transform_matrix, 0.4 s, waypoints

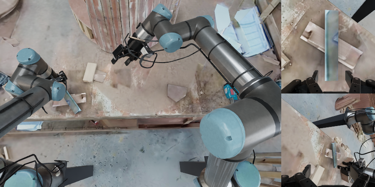R 517 71 261, -32 64 -70, -32 63 71, 88. L 488 432 73, -1 0 -100, -60 80 0, 65. Camera 78 0 985, 36 -3 -93, -4 -100 2
right matrix: -0.895 -0.315 -0.316 0.517 -0.447 0.629 0.636 0.071 -0.002 0.711 -0.704 0.261; gripper: 0.088
left matrix: -0.802 -0.598 -0.009 0.488 -0.598 0.802 -0.001 0.432 0.007 0.004 -1.000 0.073; gripper: 0.065

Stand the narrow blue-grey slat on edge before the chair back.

right matrix: -0.894 -0.315 -0.317 0.518 -0.447 0.628 0.637 0.072 -0.001 0.711 -0.703 0.261
left matrix: -0.802 -0.597 -0.006 0.488 -0.597 0.802 -0.001 0.435 0.006 0.003 -1.000 0.024; gripper: 0.064
